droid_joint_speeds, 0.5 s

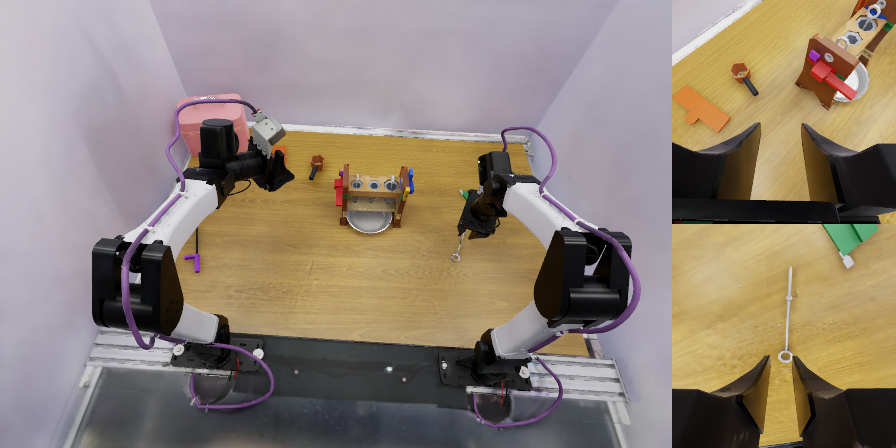R joints 3 92 64 -42 5 22, 326 -289 74, 34 -7 -94, -33 -94 -5, 24. L joints -4 81 58 -6 40 18, 389 181 205, 63 -68 -37, -73 -68 0, 41. Camera -171 36 843, 54 2 -84, 6 -100 2

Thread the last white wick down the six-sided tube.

[0.01, 0.04, -0.01, 0.03, 0.01, 0.02, 0.73, 0.00, 0.00, 0.00, 0.00, 0.00, 0.00, 0.53]
